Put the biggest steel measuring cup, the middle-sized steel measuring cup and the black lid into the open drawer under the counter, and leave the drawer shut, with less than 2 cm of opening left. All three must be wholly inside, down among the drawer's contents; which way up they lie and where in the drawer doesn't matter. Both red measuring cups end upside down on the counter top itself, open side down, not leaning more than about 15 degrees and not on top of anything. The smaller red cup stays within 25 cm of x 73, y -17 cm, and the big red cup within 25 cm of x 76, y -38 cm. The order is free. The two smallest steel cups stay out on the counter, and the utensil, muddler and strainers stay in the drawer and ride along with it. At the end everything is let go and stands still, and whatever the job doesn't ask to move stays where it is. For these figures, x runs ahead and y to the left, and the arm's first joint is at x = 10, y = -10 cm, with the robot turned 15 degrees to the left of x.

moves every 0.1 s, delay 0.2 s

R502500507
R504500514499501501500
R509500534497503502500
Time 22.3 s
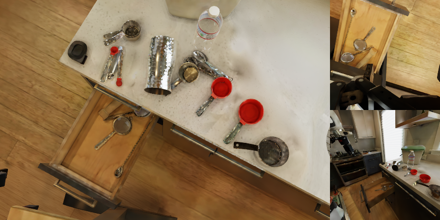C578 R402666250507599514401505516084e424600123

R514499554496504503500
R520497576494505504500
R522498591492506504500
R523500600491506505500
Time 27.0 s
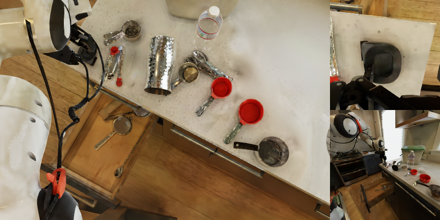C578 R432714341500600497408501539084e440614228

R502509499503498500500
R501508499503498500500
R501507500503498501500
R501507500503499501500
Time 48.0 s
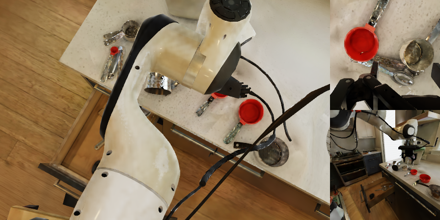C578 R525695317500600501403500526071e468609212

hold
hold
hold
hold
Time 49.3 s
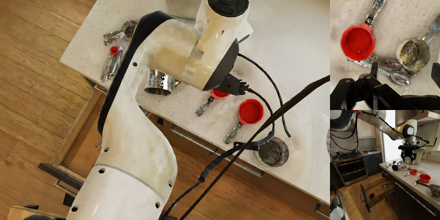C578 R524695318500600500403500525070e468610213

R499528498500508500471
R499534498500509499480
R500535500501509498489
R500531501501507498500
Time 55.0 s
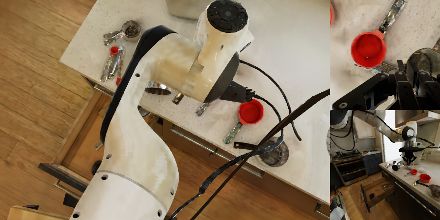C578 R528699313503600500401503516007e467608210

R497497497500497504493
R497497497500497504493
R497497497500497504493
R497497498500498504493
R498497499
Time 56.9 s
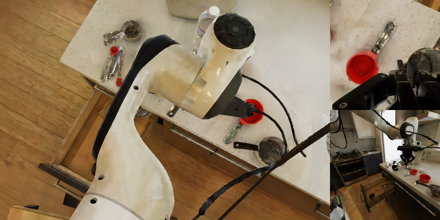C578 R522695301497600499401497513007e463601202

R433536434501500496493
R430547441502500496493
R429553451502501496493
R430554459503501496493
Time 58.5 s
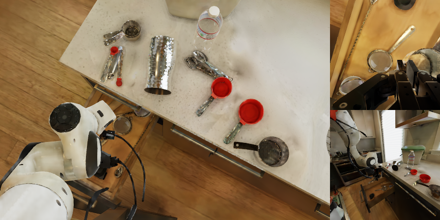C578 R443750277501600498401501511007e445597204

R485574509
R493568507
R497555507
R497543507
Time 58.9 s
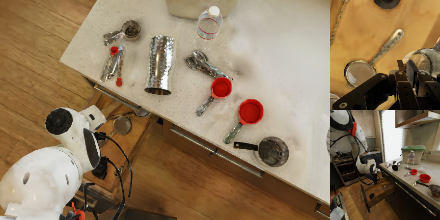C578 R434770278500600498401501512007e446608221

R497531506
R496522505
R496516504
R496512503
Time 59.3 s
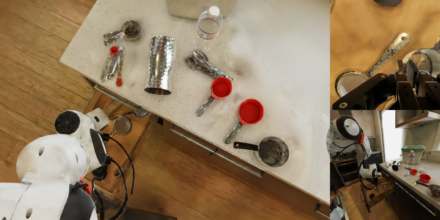C578 R434783278500600497401500512007e445618230

R496509503
R496508502
R496506501
R496505501
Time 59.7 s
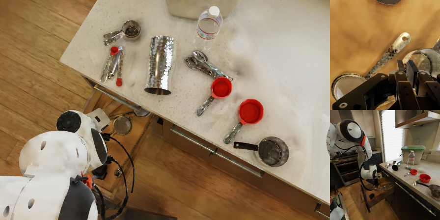C578 R434786279500600497401501512007e444621233

R496504501
R496503501
R497502500
R497502500
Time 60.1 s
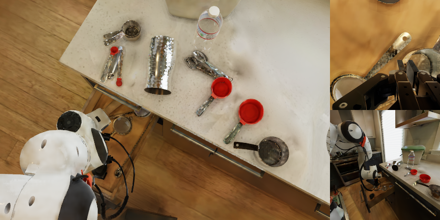C578 R434787279500600498401501512007e444622233

R497502499
R497501498
R498500498
R499499498
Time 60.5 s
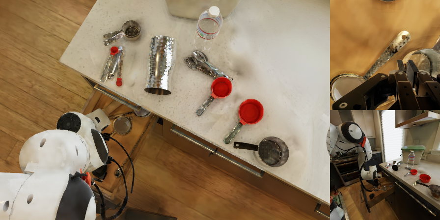C578 R434787280500600500401500512007e443623234

R500499498
R501499498
R501499498
R500498498
hold
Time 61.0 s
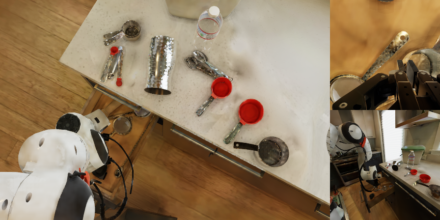C578 R433788280500600500401500513007e443623234

hold
hold
R500498500
R500498500
R500498500
R500498500
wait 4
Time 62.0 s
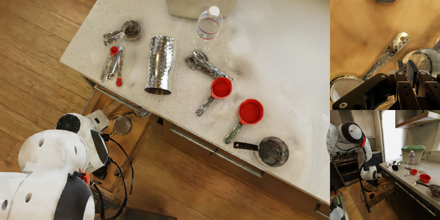C578 R433788279500600500401500513007e443623234

hold
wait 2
R500500500500500500525
R500500500500500500525
R500500500500500500525
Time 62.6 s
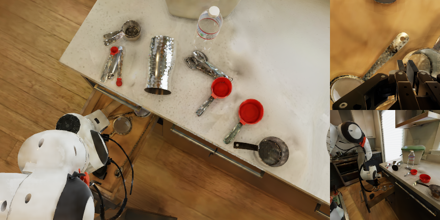C578 R433787279500600500401500513007e443623234

R500500500500500500516
R500501500499500500507
hold
hold
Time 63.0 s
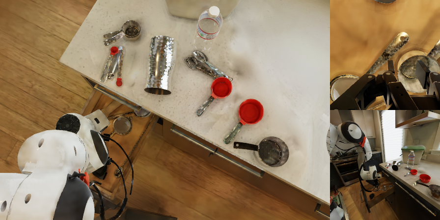C578 R433787279500600500401500513032e443623234

hold
hold
hold
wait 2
R501493501
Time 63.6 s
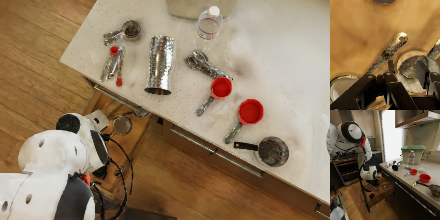C578 R433787279500600500401500513032e443622234

R501485502
R503464501
R506446499
R519431492501501500500
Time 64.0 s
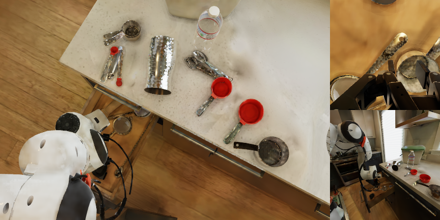C578 R433786279500600499401500513032e444621232

R531423484
R549425474500502499500
R561431467500502499500
R569437464500503499500
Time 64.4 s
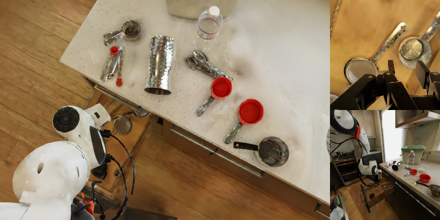C578 R438769281499600500401499515032e449609221

R571441464500503499500
R571443466501503499500
R571444469501503499500
R571445472501502498500
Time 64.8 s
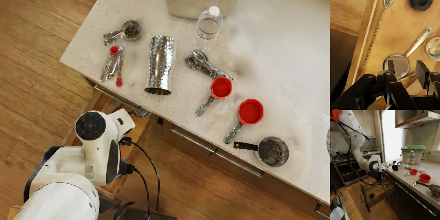C578 R459751272499600499402499519032e451597202

R571445475501502498500
R572446478501503498500
R573446480501503499500
R576446484502503499500
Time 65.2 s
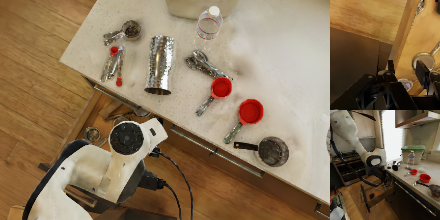C578 R481736263499600498403500522032e445590188

R577446486502503500500
R579449490502504500500
R580452494502504501500
R583457501502503501500
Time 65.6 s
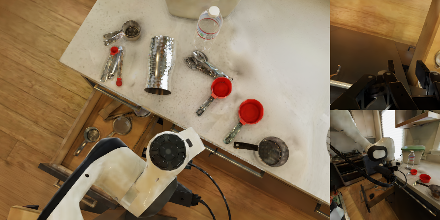C578 R504721256501600498403501526032e441588182

R587461507502503501500
R592467513501503501500
R596473516
R599476517500503501500
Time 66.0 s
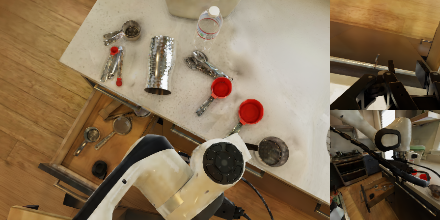C578 R526706253501600500405501530032e446588181

R601478518500503501500
R600480517500503501500
R597481517
R587489514499502500500
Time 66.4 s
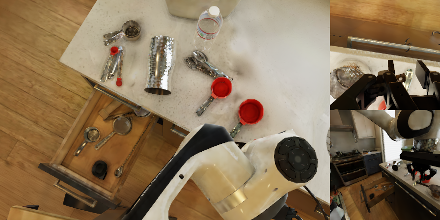C578 R551695255500600500406500534032e459593184

R578496512
R563505510
R551510508
R540511506
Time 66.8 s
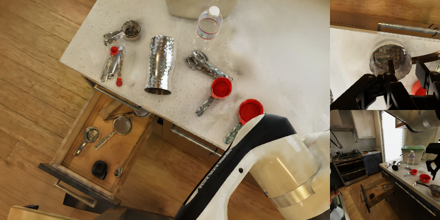C578 R572690257499600500407499536032e474601189

R532510504
R526508503
R522507503
R519506503
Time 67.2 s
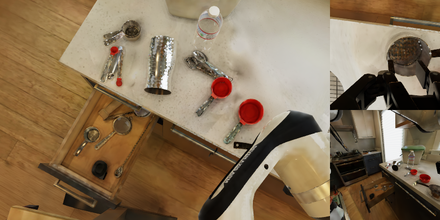C578 R580691257499600500407498536032e481606191

R517506502
R515506502
R513506501
R512505501
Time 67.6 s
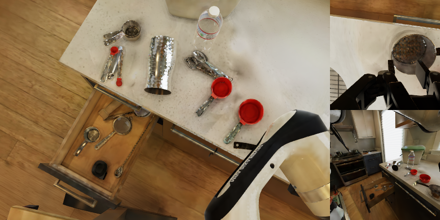C578 R582692258498600501407498536032e483608192

R512505501
R511505502
R507504502
R504503503
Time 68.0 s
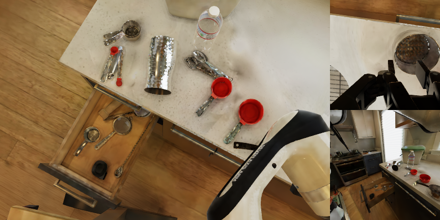C578 R584692257499600500407499536032e484609192

R501500502
hold
R499498500
R499499499
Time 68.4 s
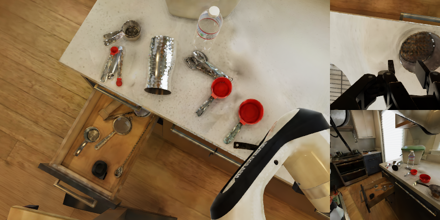C578 R586693258500600499407500536032e485611194

R498499498
R498500498
R498500499
R498500499
R498500499
R498499499
R498499499
R498499499
R498499499
R498499499
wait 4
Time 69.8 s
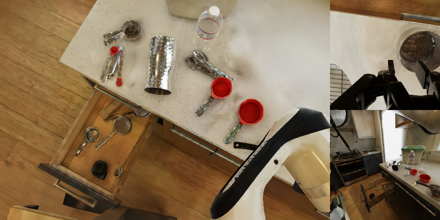C578 R586693258500600499407500536032e485611194

hold
hold
hold
hold
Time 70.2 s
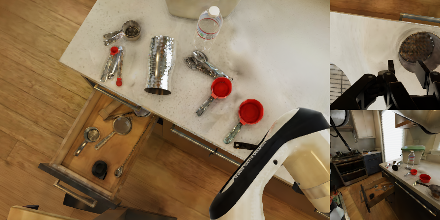C578 R585693258500600499407500536032e485610194

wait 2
R501504501
R501508501
R501517502
R502525503
R504531504
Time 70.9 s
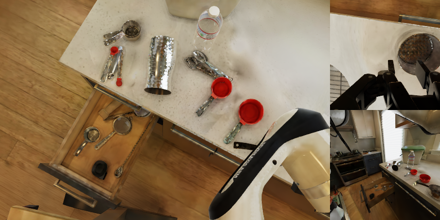C578 R585694257499600499407500536032e484610194

R505535504
R507534505
R508530505
R508524505
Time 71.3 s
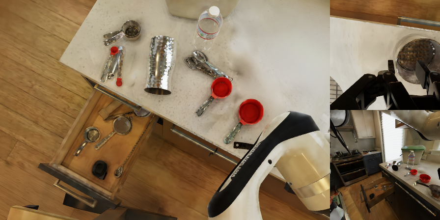C578 R583701257498600498406499535032e485611194

R508520505
R509516504
R509513504
R509512504
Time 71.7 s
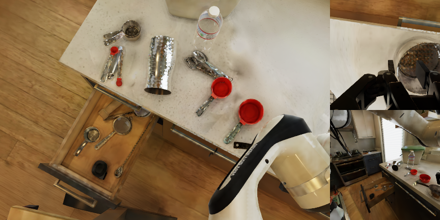C578 R583707257498600499406499535032e486612194

R509511505
R509511505
R509510505
R509509505
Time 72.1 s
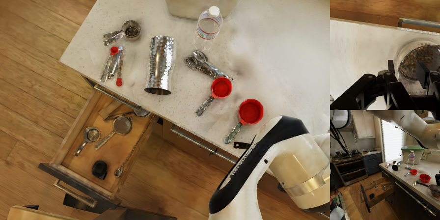C578 R583709257498600499406499535032e486612194

R509508505
R509508505
R508507504
R506504503
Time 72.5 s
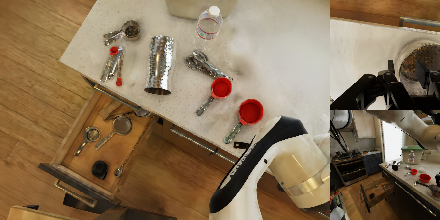C578 R584710258499600499406499535032e487613194

R504501502
R503499502
R502497502
R502498502
